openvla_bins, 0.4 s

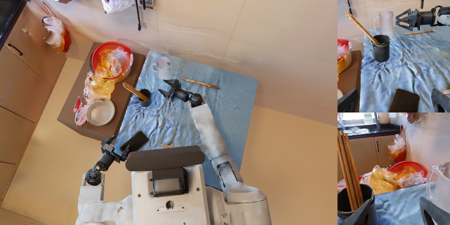R -35 -150 1295, -87 -43 25, 49 -81 31, 61. L -235 144 1151, 49 -70 52, 86 47 -17, 88. Camera 1330, -1 -32 -95

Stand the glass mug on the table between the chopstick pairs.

155 114 157 122 159 176 230 128 128 128 128 128 128 255
